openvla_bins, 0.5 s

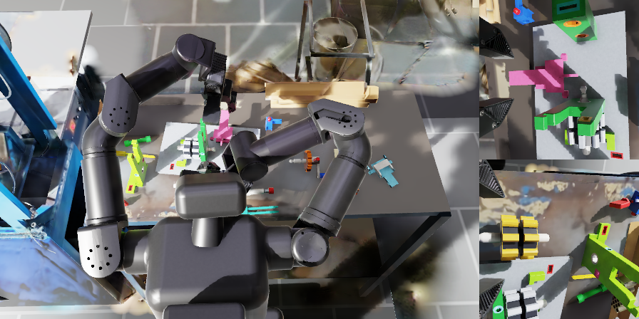R -135 85 1336, -47 9 88, 8 -98 15, 94. L -60 -168 1362, 2 28 96, -99 -12 6, 50. Camera 1276, 0 -52 -85

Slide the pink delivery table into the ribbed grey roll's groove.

128 128 128 128 128 128 234 129 143 156 127 125 120 124
